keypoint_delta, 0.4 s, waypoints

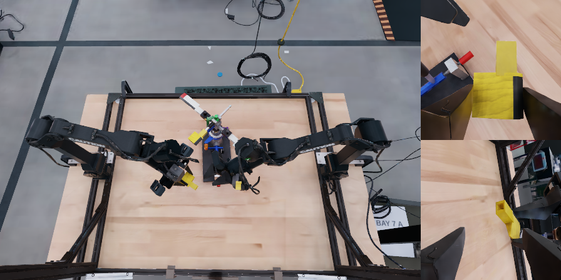R -14 836 224, -83 47 -30, -53 -82 20, 50. L -99 849 232, 55 81 -21, -58 19 -79, 40. Camera 1023, -2 92 40, 100 2 0

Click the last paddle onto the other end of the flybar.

R495509519506473451524451425 L524491471519491516477504447
